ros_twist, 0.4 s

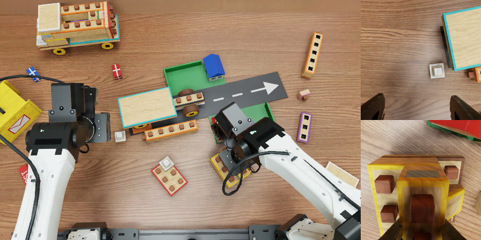R 201 -118 86, 2 2 -100, 51 -86 -1, 31. L 285 251 169, 42 1 -91, 1 -100 0, 60. Camera 31 40 899, 34 -1 -94, -2 -100 0

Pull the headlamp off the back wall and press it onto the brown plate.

right_twist: {linear: {x: 0.001, y: 0.000, z: -0.010}, angular: {x: 0.00, y: 0.00, z: 0.00}}
right_gripper: {position: 0.000}
left_twist: {linear: {x: 0.000, y: 0.000, z: 0.000}, angular: {x: 0.00, y: 0.00, z: 0.00}}
left_gripper: {position: 0.061}
